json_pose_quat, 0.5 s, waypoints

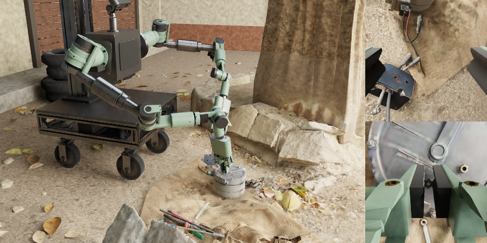R 589 -118 138, 9 27 -96, 94 -33 0, 8. L 481 139 224, 3 -63 -78, -68 -58 45, 75. Camera 941 -1674 962, -32 88 -34, 94 34 0
{"right": {"position": [0.589, -0.118, 0.138], "rotation": [0.085, -0.807, -0.573, -0.118], "gripper": 0.008}, "left": {"position": [0.481, 0.139, 0.224], "rotation": [0.307, 0.879, -0.339, 0.135], "gripper": 0.075}}

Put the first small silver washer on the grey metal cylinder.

{"right": {"position": [0.589, -0.118, 0.134], "rotation": [0.086, -0.808, -0.572, -0.115], "gripper": 0.023}, "left": {"position": [0.483, 0.139, 0.224], "rotation": [0.304, 0.879, -0.340, 0.136]}}
